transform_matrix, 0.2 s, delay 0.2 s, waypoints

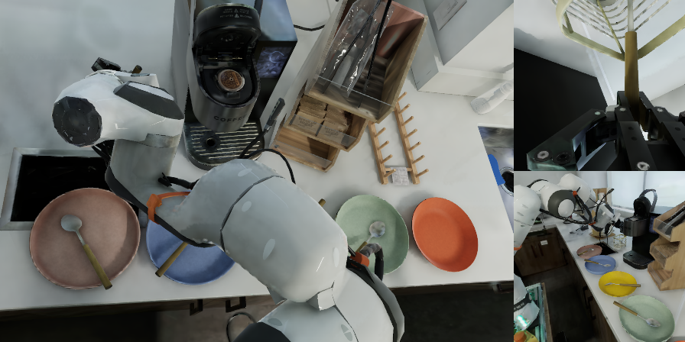R 810 241 141, 71 -17 -69, 51 79 33, 14. Camera 300 201 864, 36 -27 -89, -10 -96 25
matrix: -0.490 0.511 0.706 0.810 0.583 0.795 -0.170 0.241 -0.648 0.328 -0.687 0.141; gripper: 0.014

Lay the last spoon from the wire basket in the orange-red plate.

matrix: -0.490 0.511 0.706 0.805 0.582 0.795 -0.171 0.241 -0.649 0.327 -0.687 0.158; gripper: 0.000
